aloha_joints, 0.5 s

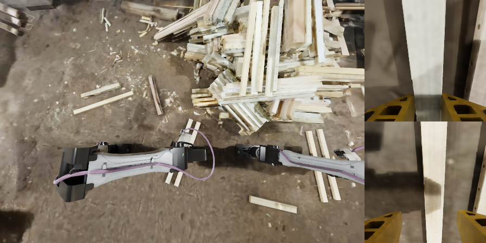R joints -100 109 79 -62 0 -103, -62 -733 54, 0 4 -100, 4 -100 -4, 52. L joints -89 119 86 -58 0 -68, 10 17 25, -1 1 -100, -35 -94 -1, 23. Camera 72 1 606, 16 1 -99, 1 -100 -1
[-1.546, 2.076, 1.509, -1.017, 0.004, -1.189, 0.24, -1.752, 1.896, 1.379, -1.086, 0.007, -1.791, 0.55]

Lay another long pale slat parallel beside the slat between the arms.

[-1.543, 2.089, 1.515, -1.017, 0.003, -1.190, 0.09, -1.750, 1.927, 1.311, -0.964, -0.006, -1.797, 0.55]
